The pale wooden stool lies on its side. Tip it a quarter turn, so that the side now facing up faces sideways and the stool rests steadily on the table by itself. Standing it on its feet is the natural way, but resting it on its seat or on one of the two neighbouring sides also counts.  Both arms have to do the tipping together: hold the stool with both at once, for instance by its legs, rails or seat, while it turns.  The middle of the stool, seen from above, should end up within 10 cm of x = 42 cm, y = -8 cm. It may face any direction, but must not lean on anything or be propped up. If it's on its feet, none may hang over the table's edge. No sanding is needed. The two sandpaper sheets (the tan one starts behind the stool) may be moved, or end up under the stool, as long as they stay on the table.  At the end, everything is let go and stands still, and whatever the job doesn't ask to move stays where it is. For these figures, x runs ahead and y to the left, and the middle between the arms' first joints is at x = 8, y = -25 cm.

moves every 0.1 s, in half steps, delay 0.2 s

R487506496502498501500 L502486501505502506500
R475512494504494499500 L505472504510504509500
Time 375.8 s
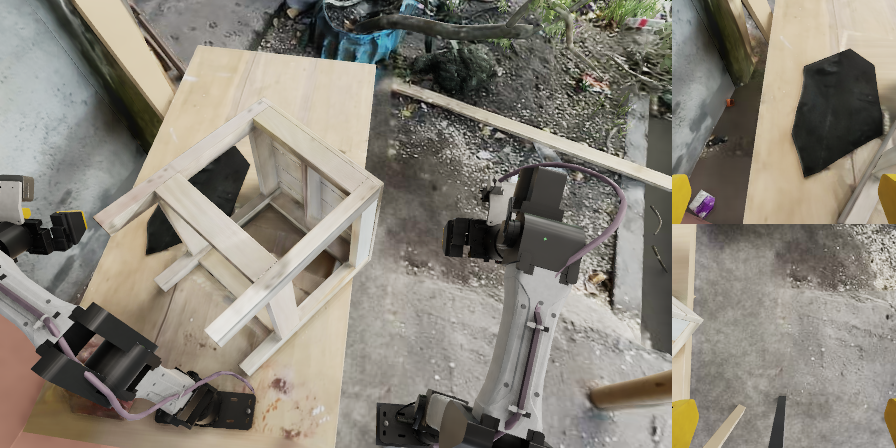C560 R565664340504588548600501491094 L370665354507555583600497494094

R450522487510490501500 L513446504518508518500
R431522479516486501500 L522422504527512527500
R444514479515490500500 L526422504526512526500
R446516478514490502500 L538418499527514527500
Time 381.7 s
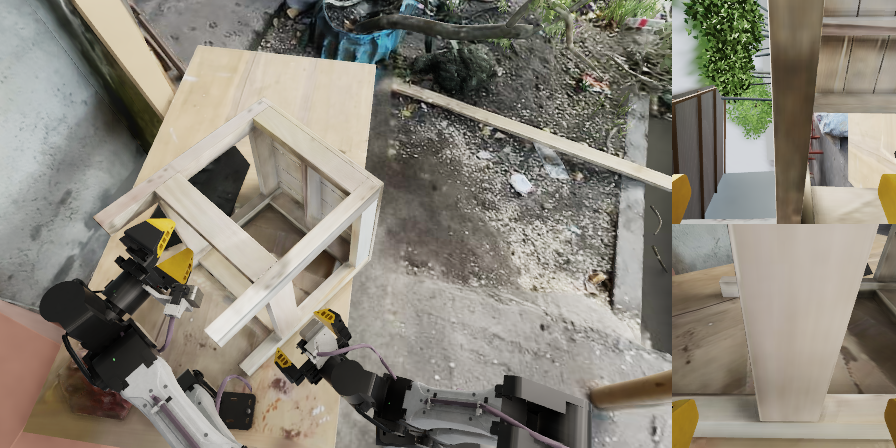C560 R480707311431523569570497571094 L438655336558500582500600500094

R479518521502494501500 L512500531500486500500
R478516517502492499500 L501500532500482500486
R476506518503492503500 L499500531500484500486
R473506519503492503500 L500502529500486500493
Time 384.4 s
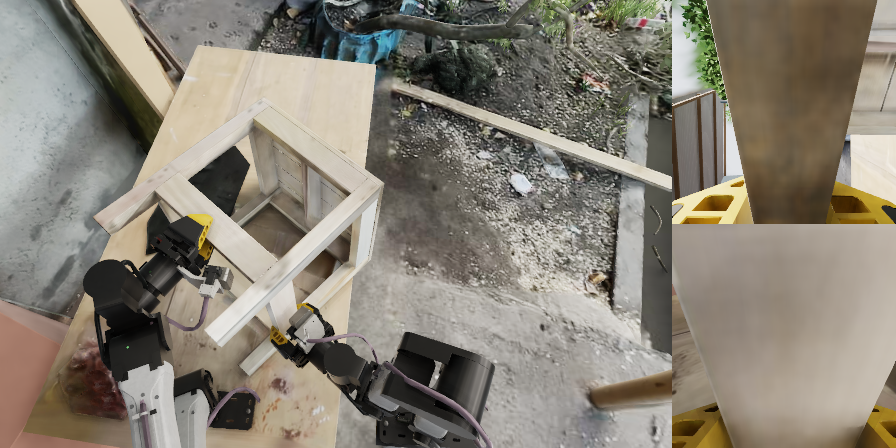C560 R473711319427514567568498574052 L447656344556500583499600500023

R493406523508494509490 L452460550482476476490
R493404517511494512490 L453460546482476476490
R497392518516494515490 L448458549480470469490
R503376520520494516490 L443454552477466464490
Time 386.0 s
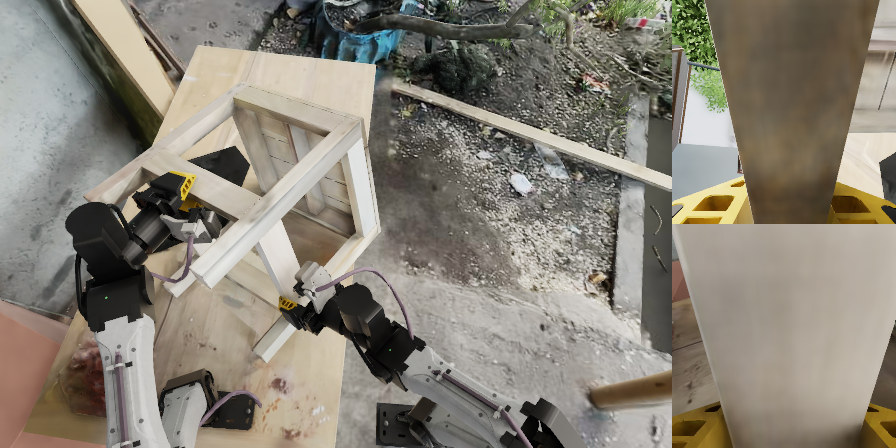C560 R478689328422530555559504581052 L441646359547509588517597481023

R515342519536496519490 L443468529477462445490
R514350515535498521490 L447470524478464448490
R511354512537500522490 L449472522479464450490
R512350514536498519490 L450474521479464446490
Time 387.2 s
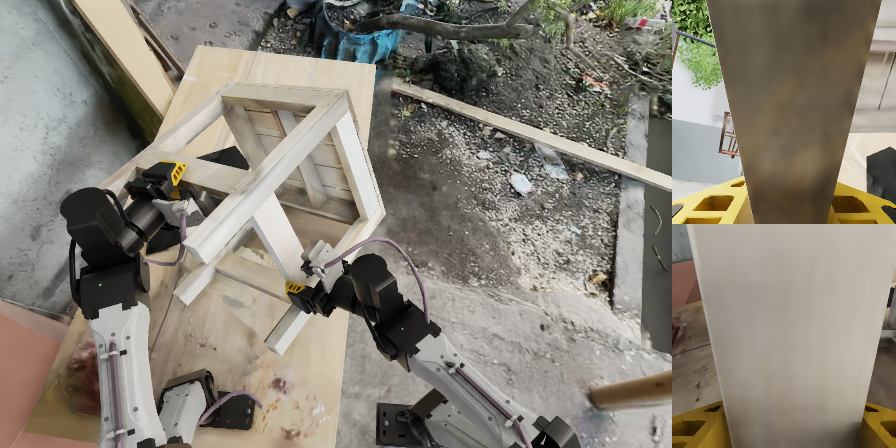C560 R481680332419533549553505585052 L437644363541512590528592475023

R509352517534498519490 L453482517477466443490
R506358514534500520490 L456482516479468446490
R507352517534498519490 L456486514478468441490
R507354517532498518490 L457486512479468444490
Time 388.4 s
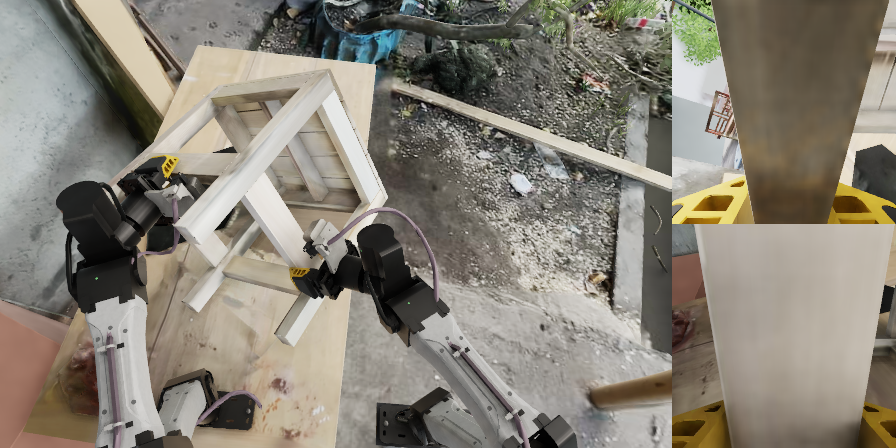C560 R483673336417538541547506588052 L433644365535514593541587472023

R507354512532498520490 L467498507478474441490
R505358510531500522490 L469498505478476441490
R507352512530498519490 L470502503477476439490
R505354512530498519490 L472502504478476439490
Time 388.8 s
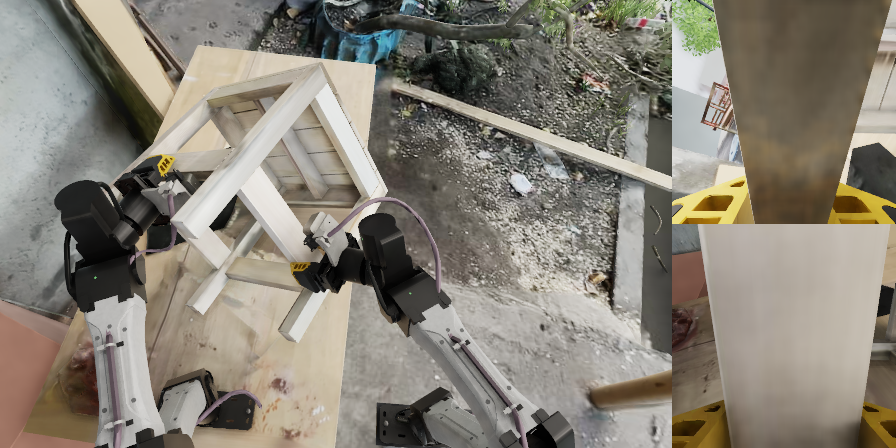C560 R483671337416539539544506589052 L432644366533515593545584471023

R505358510531500522490 L474500505480478442490
R505354512527498521490 L475504501478478439490
R505354510527498521490 L477504501478478439490
R504348514527494521490 L475508499477478437490
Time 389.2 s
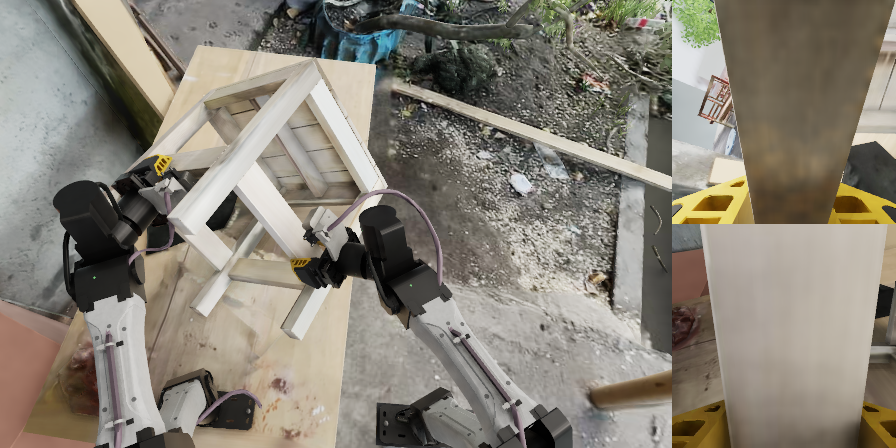C560 R483669338416541537543506590052 L431644366531515594549582471023

R503354509527498523490 L480508498478480439490
R503348511525494522490 L478512496478478435490
R502354507525496522490 L483510495479482437490
R499350510525494522490 L482516490478480435490
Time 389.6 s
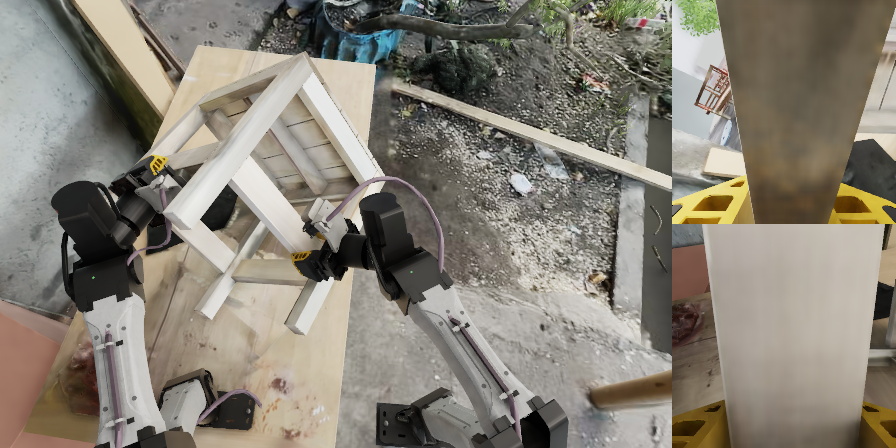C560 R483667340416543533540506592052 L429645366528516595554579471023

R501356504524496524490 L486514490481484438490
R500352506522494523490 L488518486480482435490
R501356502522496523490 L491516487481484438490
R497352503520494523490 L490520484480484435490
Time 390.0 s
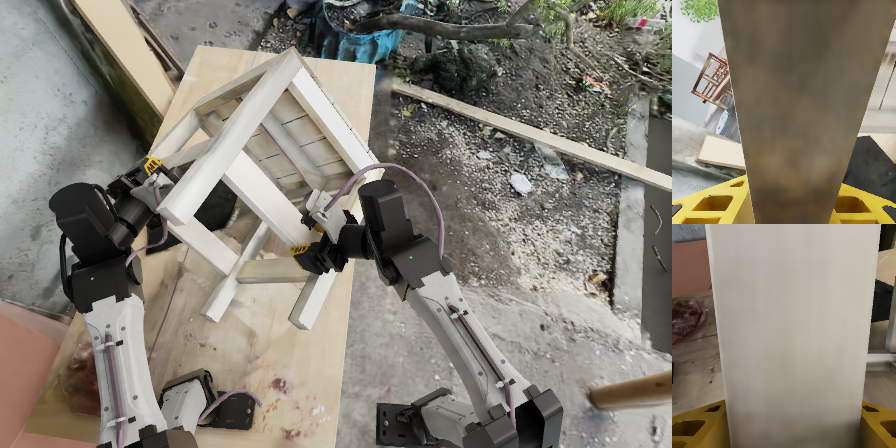C560 R483664341416545530536506593052 L426646366524517596559576472023

R494352505517492522490 L487526480480484434490
R497356503518494524490 L493522481482486436490
R494356500517494526490 L496524480483486437490
R494356498513494525490 L499526477483488437490
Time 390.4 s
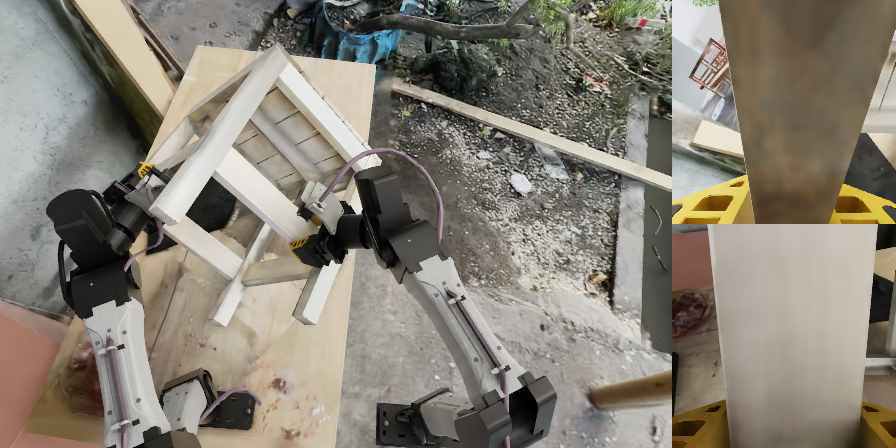C560 R482662343416549525532506595052 L423648364520518596566570473023

R488354498512492522490 L498532470485488433490
R484354497510492524490 L499536468485488431490
R481358494509492526490 L501538467487490433490
R480364490505492525490 L508536467488494436490
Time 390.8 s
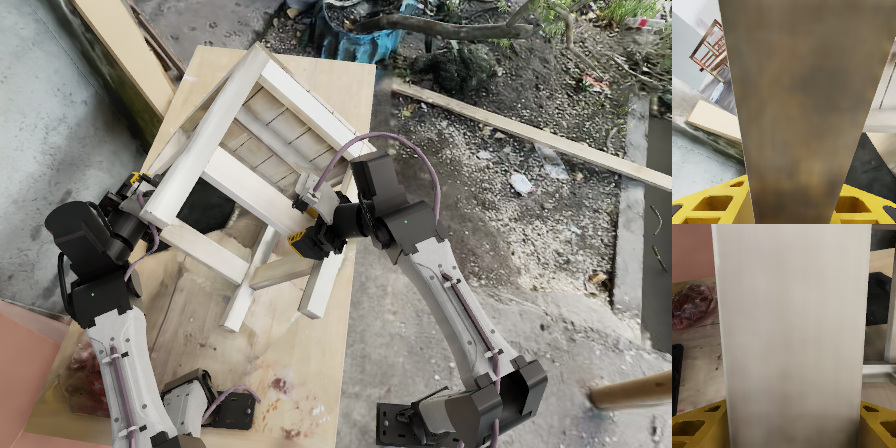C560 R481659344417553520526505596052 L420652362515518597574563477023

R477372485503492524490 L513534464491496439490
R476376482501492525490 L515532463495498440490
R473382477499494525490 L518532461496500443490
R472386475499494525490 L522530463498502445490
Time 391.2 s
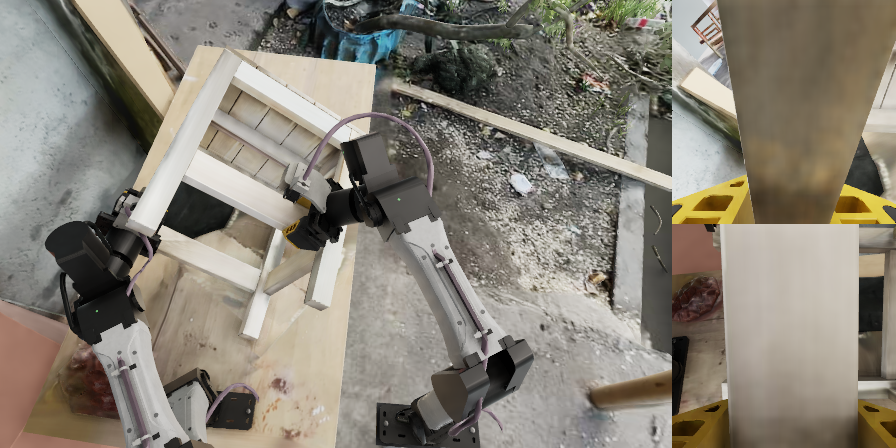C560 R479655345419556514519503598052 L416658357508520598585550483024

R471390471497494524490 L524526463501504448490
R467394469495496524490 L525524464502506451490
R466398467495496524490 L526522462506506452490
R465402464493496525490 L526518462507506454490
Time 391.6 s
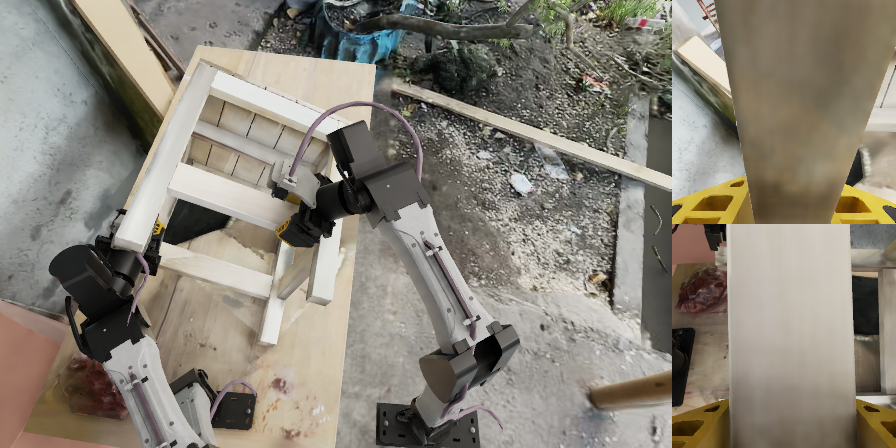C560 R476653344421560509513502599053 L413667352503521598592537489024

R465406462493496525490 L528516462510508459490
R463410462491496524490 L525514464511508462490
R463420464489498522490 L523512465512508466490
R460428465487498521490 L520510466513508470490
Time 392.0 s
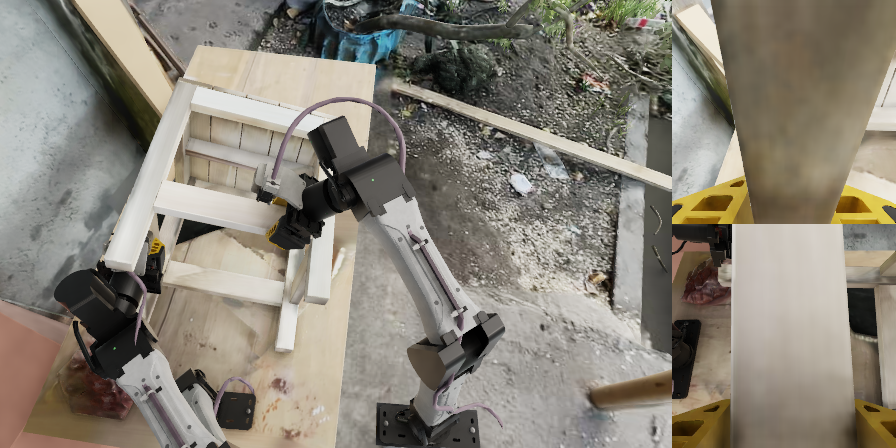C560 R471654342424565505508502600053 L411676346500522598597523495023

R460438467488498519490 L515506471516508475490
R457448470487498517490 L512506472516508480490
R458456473489500516490 L509502478517508486490
R459462477489500516490 L504494480517506491490
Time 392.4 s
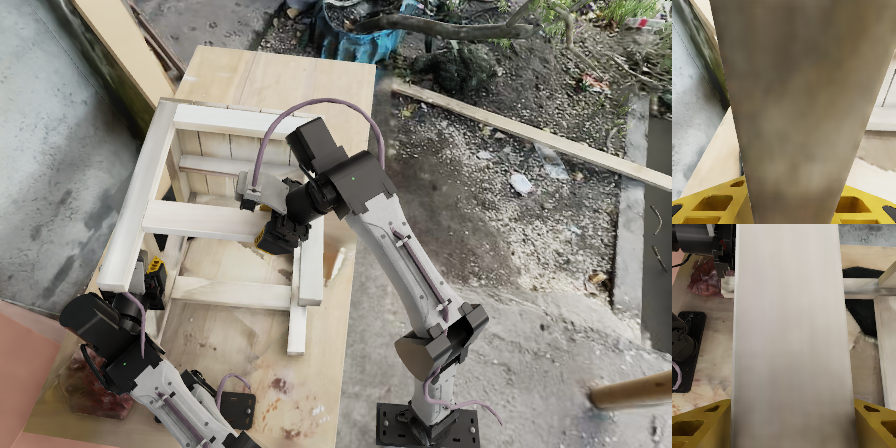C560 R466656340427569501502501600053 L409686340497522598599512501023

R464466481490500514490 L501488484516506496490
R465468483490500514490 L498482485515504500490
R474464488492502514490 L502468492515506505490
R476466489492502514490 L499464496515506506490
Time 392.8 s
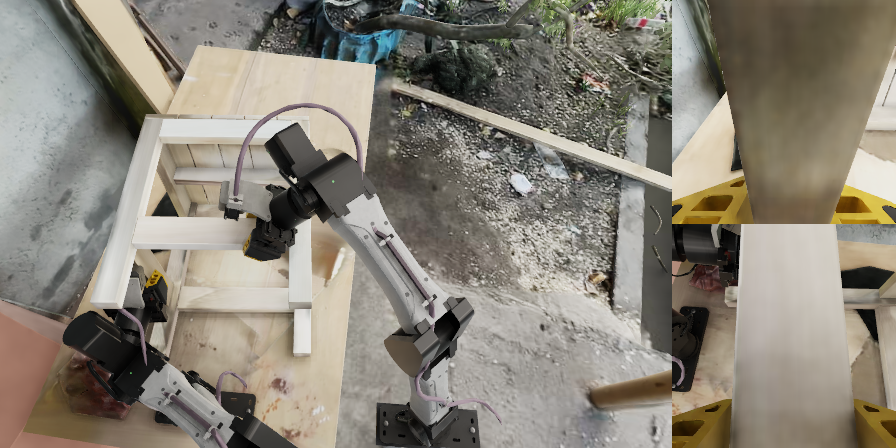C560 R461659338430571498497500600052 L407694337495521598600503504023

R478468491494502513490 L497462495515504506490
R478470491495502511490 L497464495512504508490
R481470492497502511490 L497460497512504508490
R483472495497502511490 L497464495512504508490
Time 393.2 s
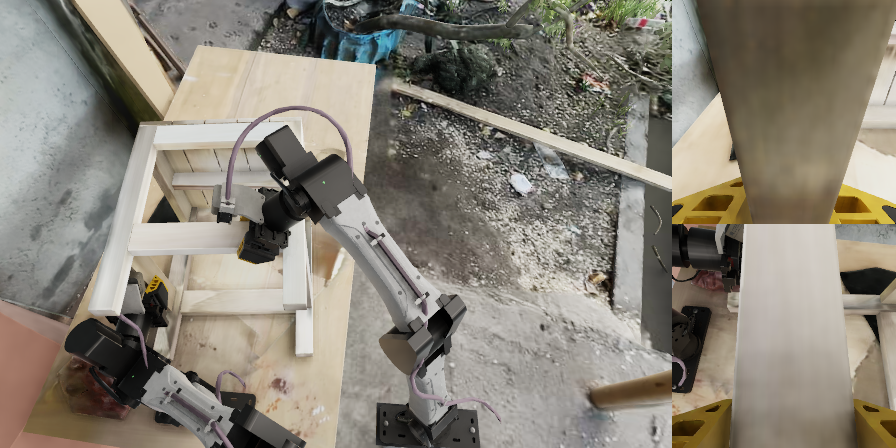C560 R459660338430572496496501600052 L406697336495521598600500506023

R480476496497502511490 L497470495511502505490
R478478496497500510490 L497474495509502505490
R478482496497500510490 L497480495508500502490
R478482498497500510490 L497480495508500502490
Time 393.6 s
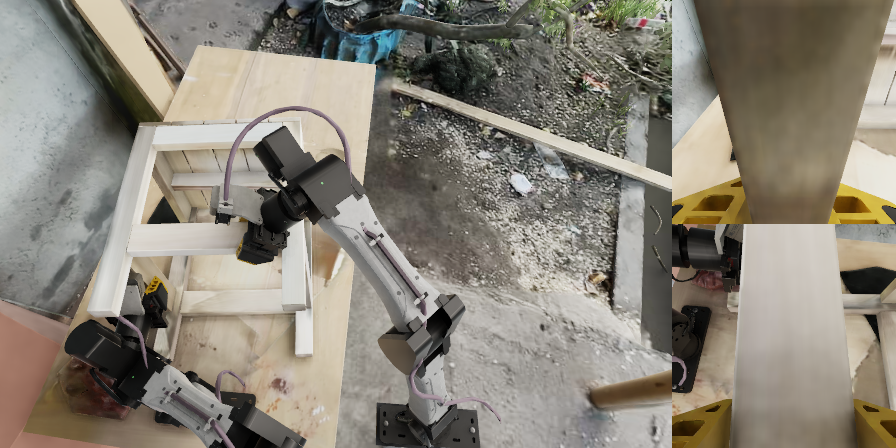C560 R458660337431572497496501600052 L406697335495520598600501505023

R478482496497500510490 L497480495508500502490
R478482496497500510490 L497478495508500502490
R480482498497500510490 L497478495508500502490
R480482498497500510490 L497478495508500502490
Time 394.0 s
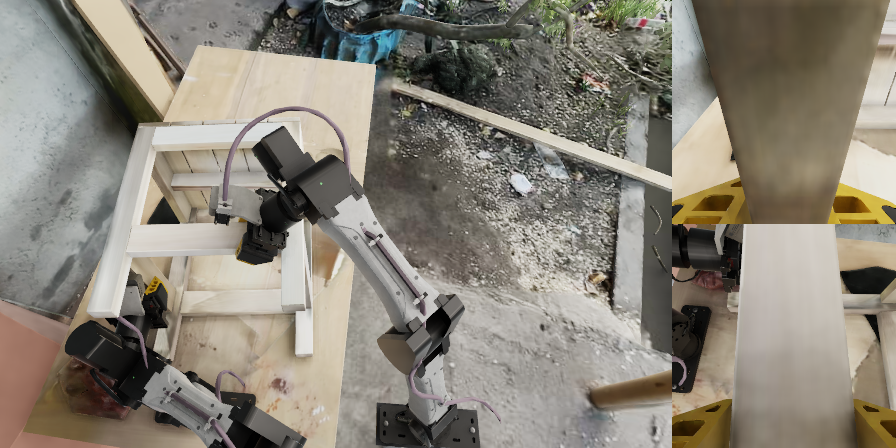C560 R458660337431572497496501600052 L405697335494520598600501506023

R480482498497500510490 L497478495508502502490
R480482498497500510490 L497478495508502502490
R480482498497500510490 L497478497507502504490
R482482499497500510490 L499474498507502504490
R482482499497500510490 L499474498507502504490
R483486501498500508490 L496484499505502504490
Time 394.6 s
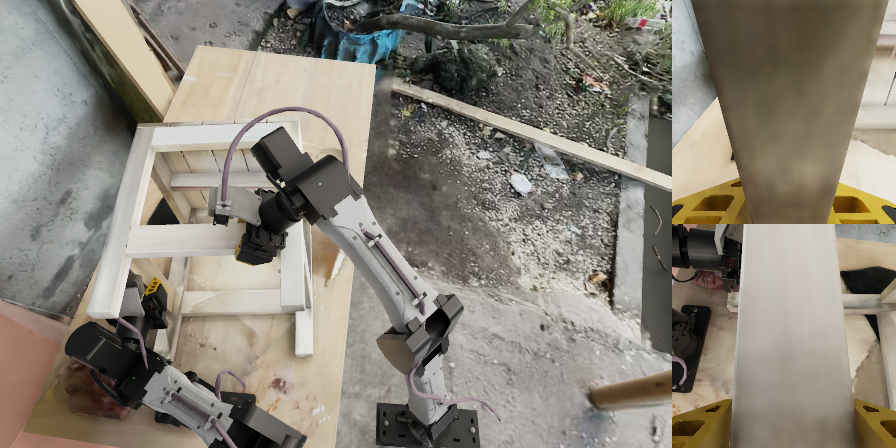C560 R458660337431573497496500600052 L405698335494519598600500506023

R482492503498500506490 L496492501503500503490
R482496503499500504490 L494502500502500501490
R484502506500500500490 L493512502
R486502506500500500531 L494512500499500498530
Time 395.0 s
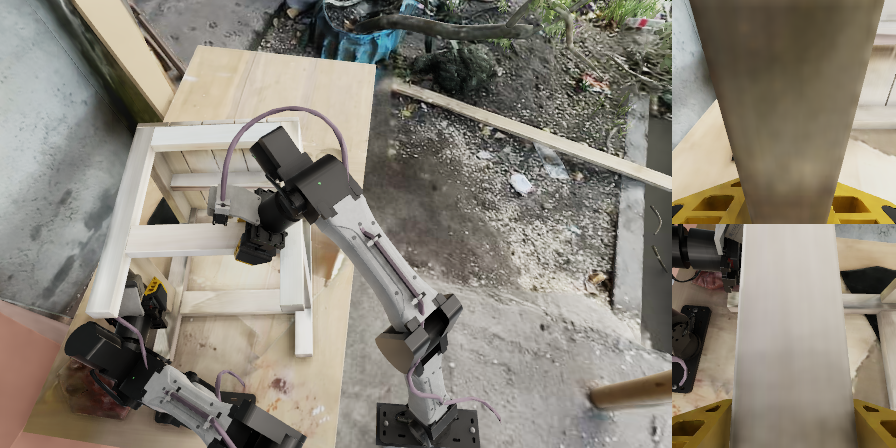C560 R457660337431573497496501600052 L405698335494519598600501506023

R488500505499498502531 L496510499499500498530
R491500503499498502524 L497508497499500498522
R494502498 L499504498
R497502497 L499504498
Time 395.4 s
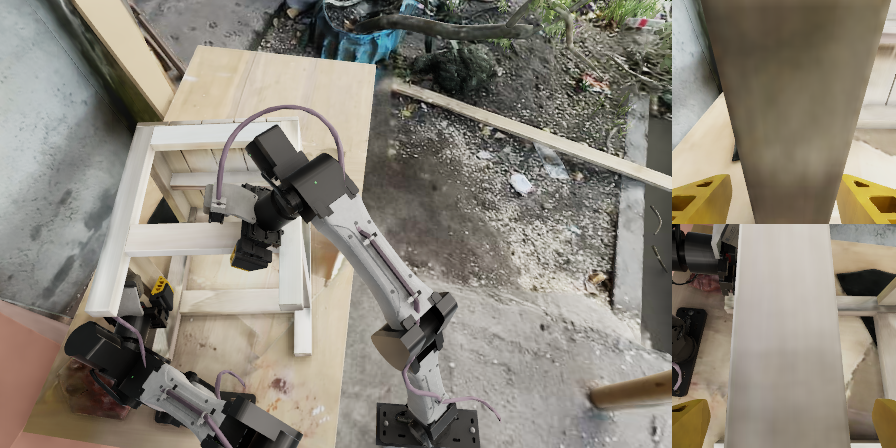C560 R456660338431573498496499600082 L404698336495519598600500505051

R497502495 L499504498
R501498496498500501512 L499506489496500501540
R506492495499500502512 L499508481494502500540
R514480494501502504506 L499502468491504503520
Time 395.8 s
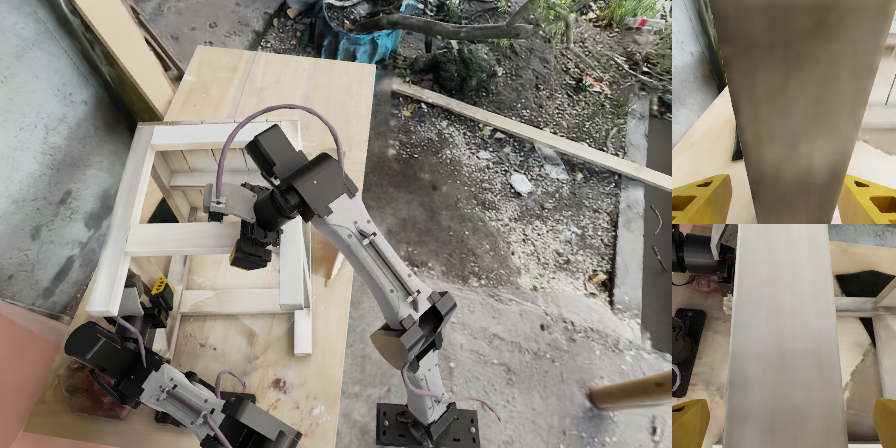C560 R456659338431572498496499600088 L405700335495521598600498506073

R525468493500502506500 L501488461492510512500
R532456491502504509500 L501476463494514521500
R537446488503504511500 L499472468498518529500
R536446486503502511500 L496470480503516532500
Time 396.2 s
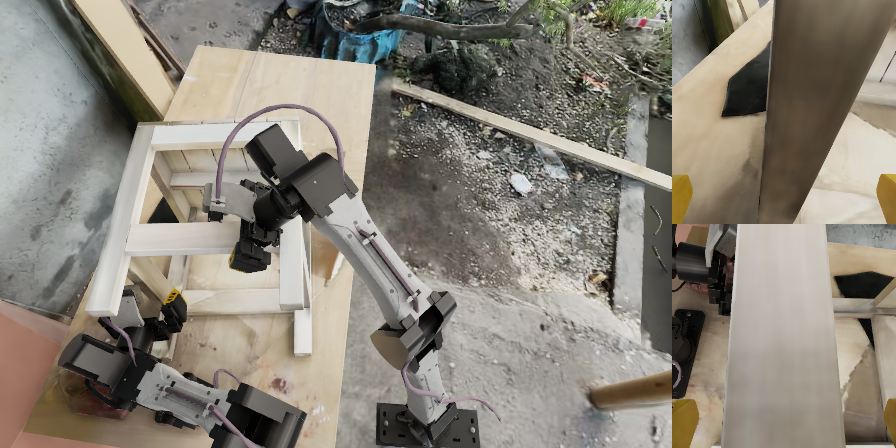C560 R456659339431572498496499600093 L406706328497533594599486508093

R532448483503502511500 L492472485505516533500
R528456483502500509500 L494474486505512526500
R527458485502502509500 L491476487504510522500
R527458487503502509500 L489476488504508522500
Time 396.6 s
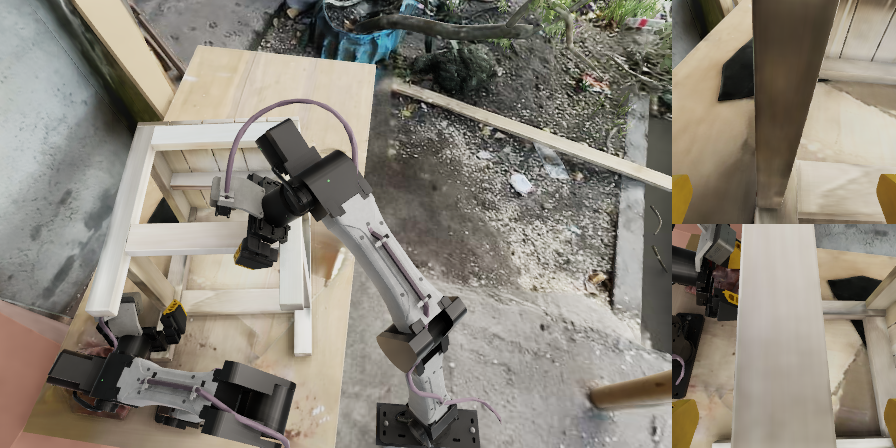C560 R459655339429570501498497600093 L407706325500537593599489504093

R525458487503500509500 L488476490506508521500
R523458486503500509500 L488478490505506518500
R523460486503500509500 L489478488505506518500
R523462486502500507500 L488478492505504518500
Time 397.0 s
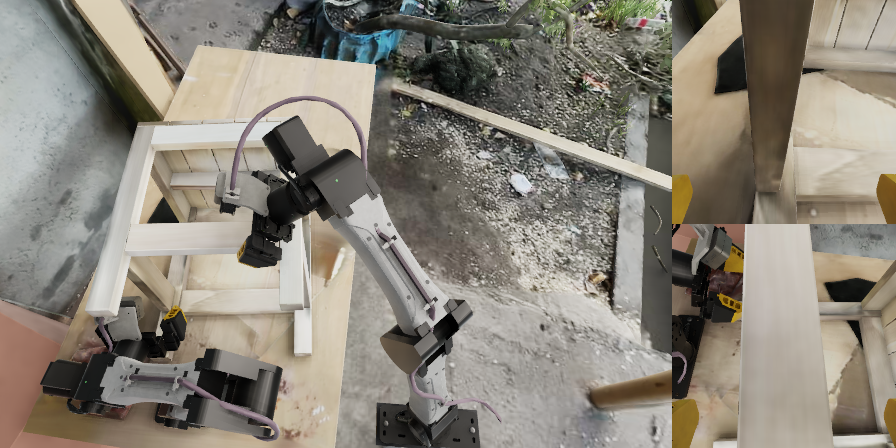C560 R461652339427569502499496600093 L408706322503539592600491501093

R522464483502500507500 L485480495505504518500
R517466486502500507500 L486480498506502514500
R514474488502500507500 L485480500505500510500
R516474488502500507500 L487480500506498508500
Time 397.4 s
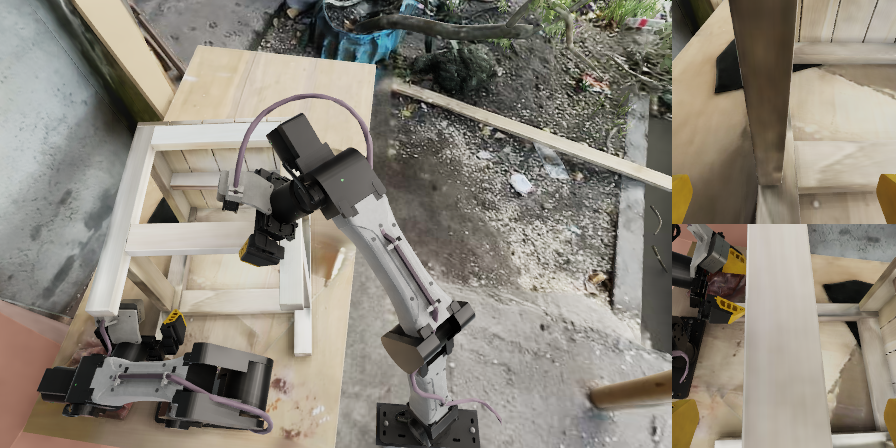C560 R462651338427568502500496600093 L408706321504540592600496498093

R516476488 L487480500507498506500
R517478486 L487480500507498506500
R514482488 L487480500507498506500
R514482489 L487480500507498506500
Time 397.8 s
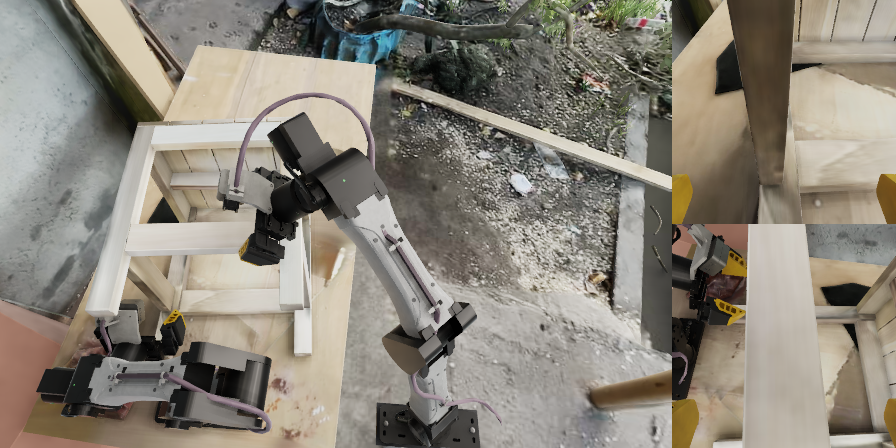C560 R462650338426567503500495600093 L408706321504540592600496497093

R514482489 L487480500505498506500
R514482489 L487480500505498506500
R514482489 L487480500505498506500
R514482489 L489482501505498504500
R514482488 L489482501505498504500
R514484489 L492484500505498504500
R512486489 L492486500505498504500
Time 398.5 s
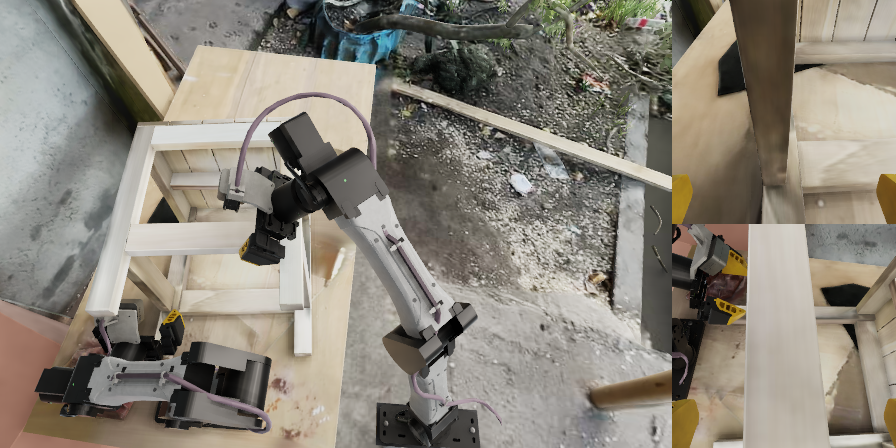C560 R462649338426567503500495600093 L407705321503540592600498497093

R511488491 L492486500505498504500
R511490491 L491486502505498504500
R511490491 L491486502505498504500
R509490490 L494486500506498502500
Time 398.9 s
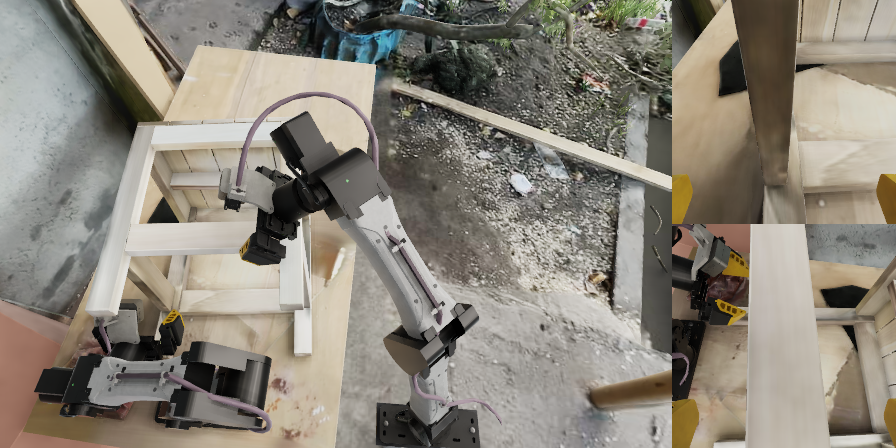C560 R462649338425567503500495600093 L407705321503540592600498497093

R511490491 L494486500506498502500
R511490491 L494486500506498502500
R511490491 L491486502505498504500
R509490490 L491486502505498504500
R511490491 L494486500506498502500
R509492490 L494486500506498502500
R506496493 L493486502506498502500
R506500493 L491486502505498504500
R506500493 L493486502506498502500
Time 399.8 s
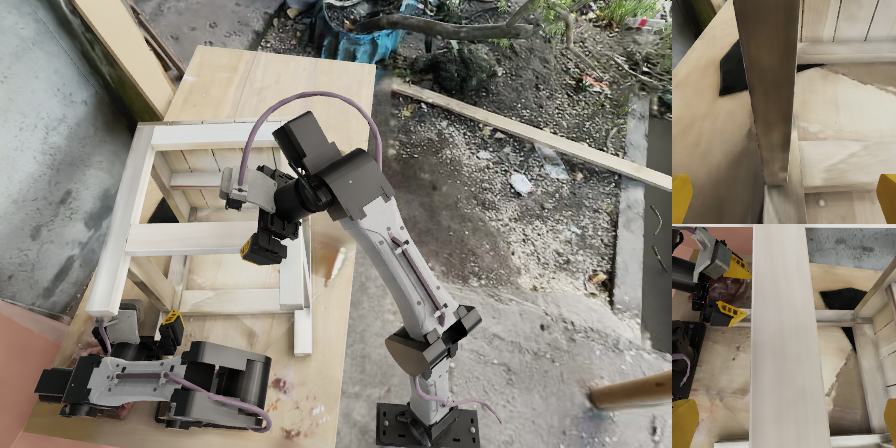C560 R463647338425566504500494600093 L407705321503540592600498498093

R506500493 L493486502506498502500
R506500495 L494486500506498502500
R506500495 L496486501506498502500
R506498495 L493486502506498502500
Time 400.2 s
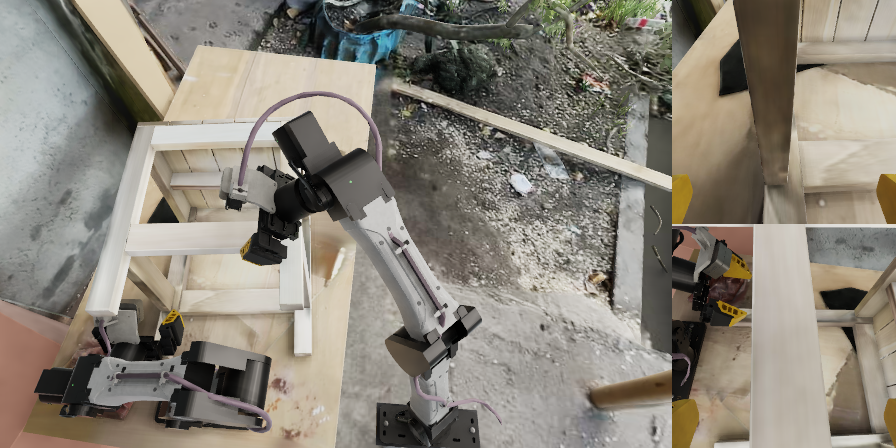C560 R463647338425566504500494600093 L407705321503540592600498498093

R506498495 L493486502505498504500
R506498495 L493486502506498502500
R506498495 L494486500
R506500495 L493486502
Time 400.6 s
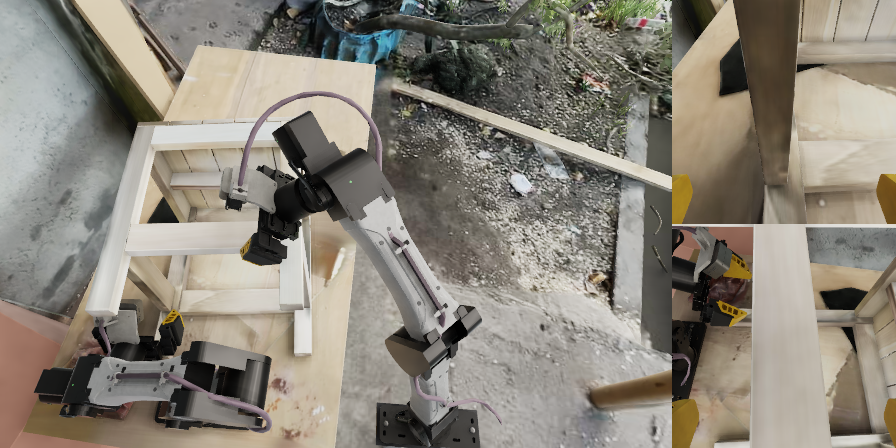C560 R463647338425566504500494600093 L407705321503540592600498498093

R506498495 L493486502506498502500
R506500495 L495486503506498502500
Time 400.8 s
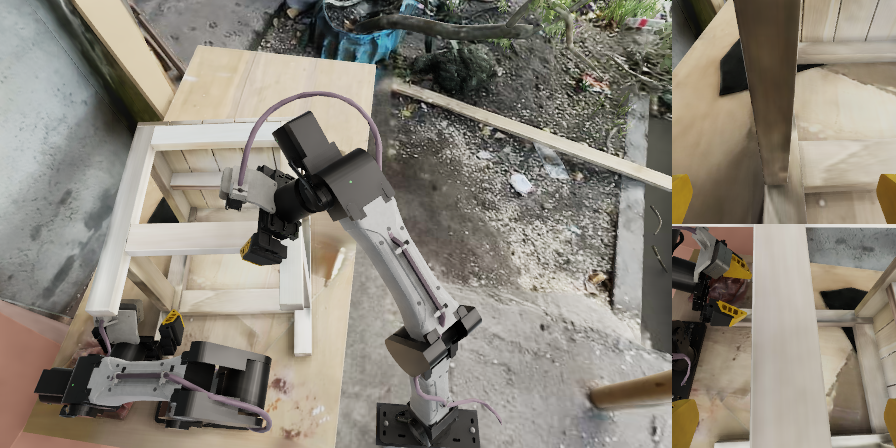C560 R463647338425566504500494600093 L407705321503540592600498498093

done
